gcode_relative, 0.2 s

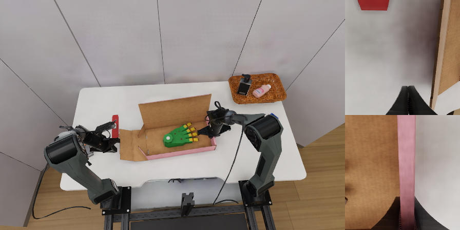R 275 -175 40, 0 -1 -100, 10 -99 1, 8. L 219 318 63, 0 -41 -91, 11 -90 41, 0. Camera -147 23 1051, 48 0 -88, -4 -100 -2

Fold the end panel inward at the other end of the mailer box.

T1 G91 G1 X0.6 Y0.0 Z0.6 A0.0 B0.0 C0.0 S0.0
T2 G91 G1 X1.9 Y-14.5 Z-0.1 A-2.6 B-0.3 C0.0 S15.0
